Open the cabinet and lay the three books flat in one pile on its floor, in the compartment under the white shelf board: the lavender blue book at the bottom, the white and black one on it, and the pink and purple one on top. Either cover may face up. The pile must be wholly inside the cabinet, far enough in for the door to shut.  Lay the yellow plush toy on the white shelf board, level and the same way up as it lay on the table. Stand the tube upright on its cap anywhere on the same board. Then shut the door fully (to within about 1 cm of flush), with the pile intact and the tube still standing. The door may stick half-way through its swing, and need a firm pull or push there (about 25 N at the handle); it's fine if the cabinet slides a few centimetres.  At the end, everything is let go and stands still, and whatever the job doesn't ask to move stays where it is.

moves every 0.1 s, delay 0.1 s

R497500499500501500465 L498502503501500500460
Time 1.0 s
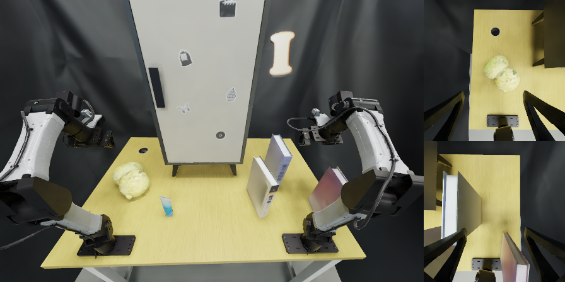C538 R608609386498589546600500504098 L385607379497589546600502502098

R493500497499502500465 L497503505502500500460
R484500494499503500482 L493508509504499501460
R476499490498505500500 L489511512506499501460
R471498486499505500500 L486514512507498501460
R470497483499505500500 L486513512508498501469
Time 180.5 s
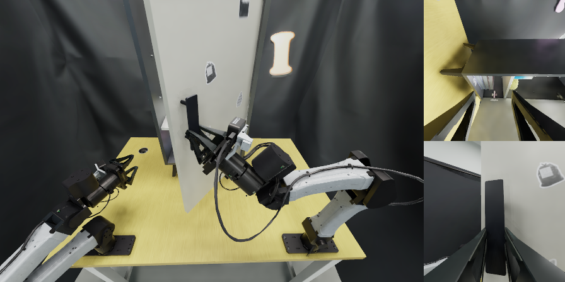C538 R485552331427449546554499584030 L421617366537505593503400505060

R466505532499518496490
R466505532499517496490
R468506532499517495490
R469507531499516495490
R468508529499512495490
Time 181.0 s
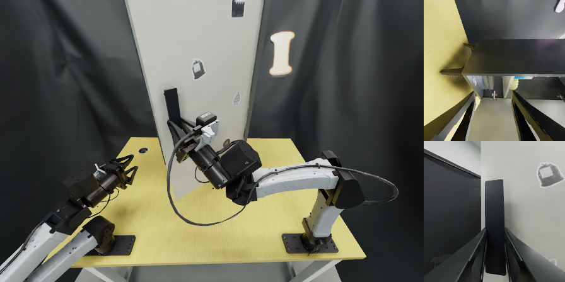C538 R475552341437449558568499573030 L421617366537505593503400505060

R465509527499509494490
R462511527498502494490
R459511527498497494490
R459512531499492495490
R459512535499489495490
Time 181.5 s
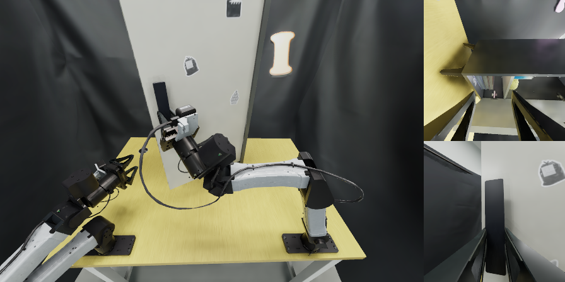C538 R465552353445450567578499563030 L421617366537505593503400505060

R465512526499488495490
R467512529499488495490
R468513533499489495490
R471513527499491496490
R473513529500492496490
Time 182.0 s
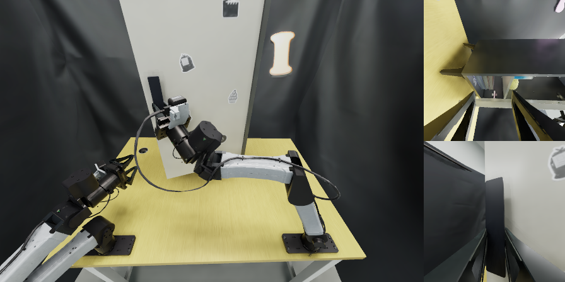C538 R458552365443451566576499565029 L421617366537505593503400505060

R476513530499493495490
R476513533499494496490
R478513534499494496490
R480513530499494495490
R481514526498494495490
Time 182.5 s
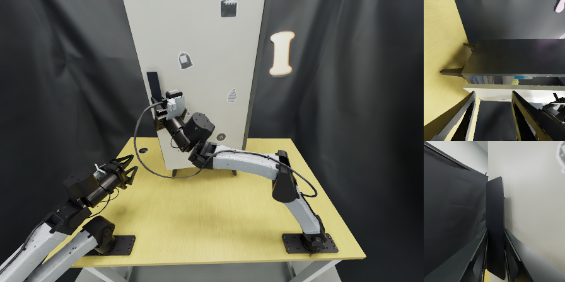C538 R454552377443450565575499566027 L421617366537505593503400505060

R483514519498494495490
R485514517498495495490
R487514515498496495490
R487513515499497496490
R488513515499497496490
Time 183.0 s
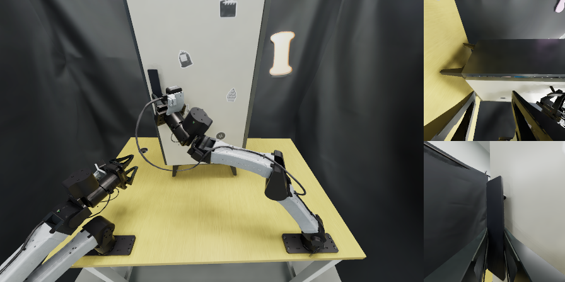C538 R453552383442451565575499567026 L421617366537505593503400505060

R488513512499497496490
R489512511499497497490
R491511512499498497490
R491510512499498498490
R491510510
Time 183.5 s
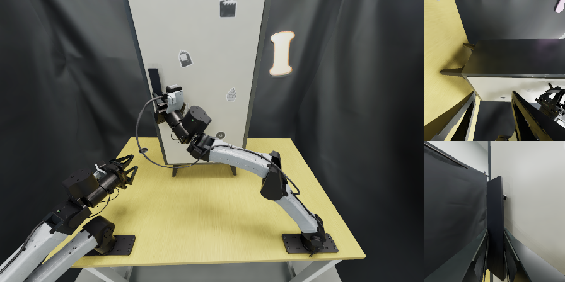C538 R452552386442450565575499566026 L421617366537505593503400505060

R492509508
R492509506499498498490
R492509505499498498490
R492510505499498498490
R493509505499498498490
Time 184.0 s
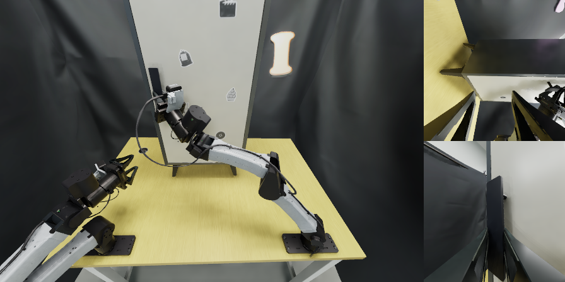C538 R452552387443450565575499566026 L421617366537505593503400505060

R493509504499497498490
R493509503499498498490
R493509502499498498490
R493509502499498498490
R493509502499498498490
R493509502499498498490
R493509502499498498490
R493509502499498498490
R493509502499498498490
R493509502499498498490
R493509502499498498526
R493509502499498498526
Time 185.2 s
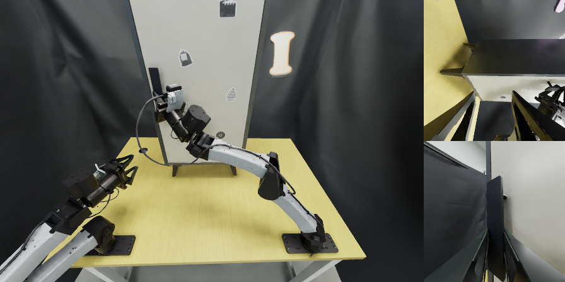C538 R452552388442450565575499566027 L421617366537505593503400505060

R493509502499498498522
R499504503
R505496503
R506495503
R507494501
R508494500501502502500
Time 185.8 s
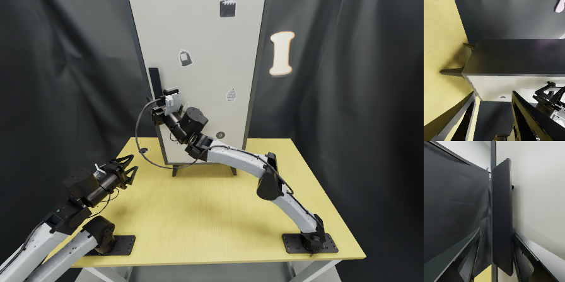C538 R449556388439453563573498569050 L421617366537505593503400505060

R511493496501502504500
R515492493502502505500
R517493490502502504500
R519492487501502504500
R520491485501502504500
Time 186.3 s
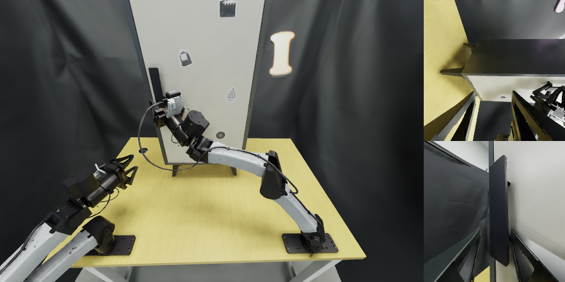C538 R451559388440451563573498568050 L421617366537505593503400505060

R523490484501502504500
R525486480502502505500
R528481476503502507500
R531477474503502508500
R532477473503503508500
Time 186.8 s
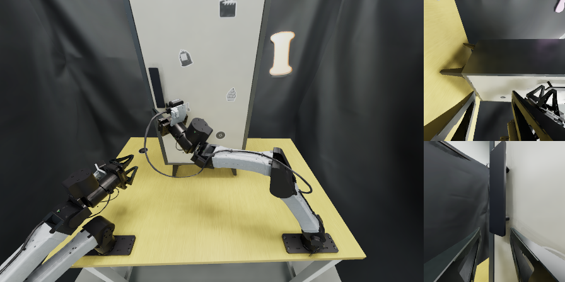C538 R453566386438455564573497568050 L421617366537505593503400505060

R528476479503503507500
R527476480503503507500
R525477480502502506500
R524480480502502504500
R523479480502502504500
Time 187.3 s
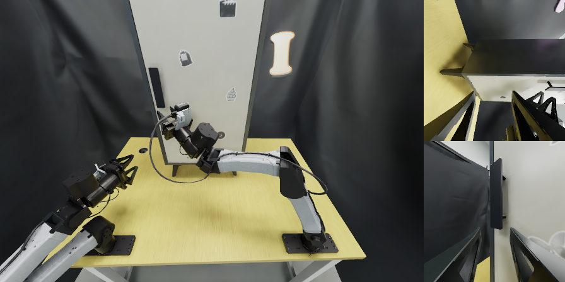C538 R458566381439454564573497568050 L421617366537505593503400505060

R521477483502502505500
R520479485502502505500
R519482484502502504500
R519484483502501503500
R518483483502501503500
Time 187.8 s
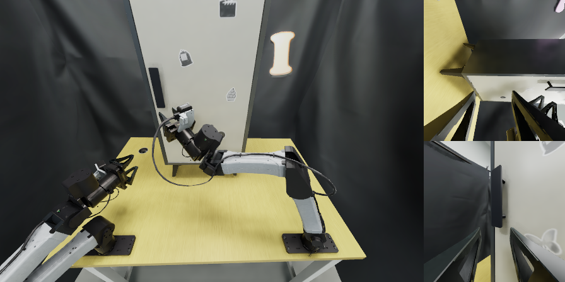C538 R460566378438455564573497568050 L421617366537505593503400505060

R518480485502501504500
R517478488502502504500
R516479489502502504500
R515481490502502504500
R514482490502502504500
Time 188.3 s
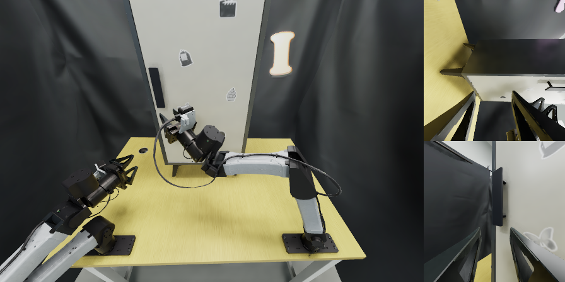C538 R461566376438455564573497569050 L421617366537505593503400505060

R514481490502502504500
R513482491502501504500
R510487495501501503500
R505495499
R499503501
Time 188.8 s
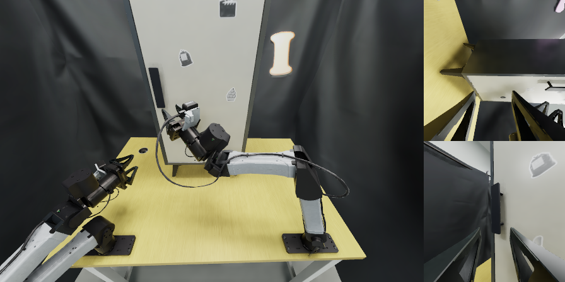C538 R465560373441451564574499568050 L421617366537505593503400505060

R496507502
R495507501
R495507501
R495506501
R496506501
R496506501
R496506501
R496505501
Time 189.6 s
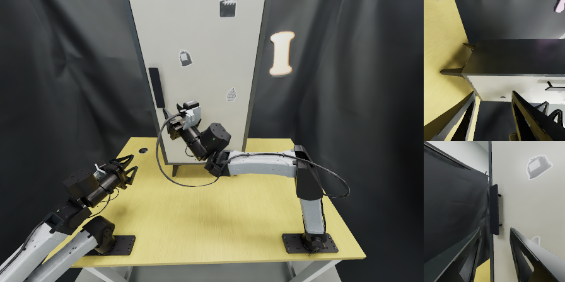C538 R466560373441451564574499567050 L421617366537505593503400505060

R497505501
R497504501
R497504501
R497503501
R498503500
R498502500
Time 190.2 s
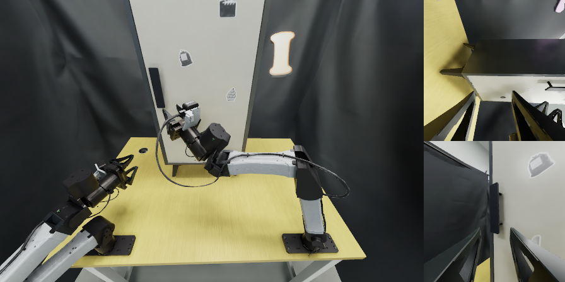C538 R465561374441452565574498567050 L421617366537505593503400505060

hold
hold
hold
hold
hold
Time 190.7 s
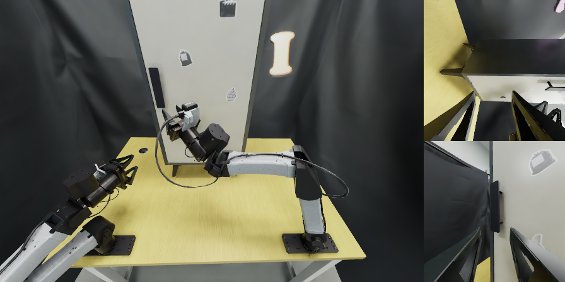C538 R465561374440452565574498567050 L421617366537505593503400505060

hold
hold
hold
hold
hold
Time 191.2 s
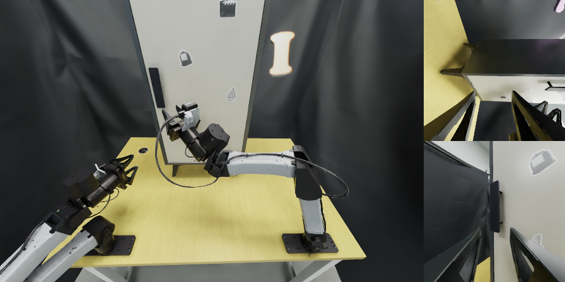C538 R465561374440452565574498567050 L421617366537505593503400505060

done
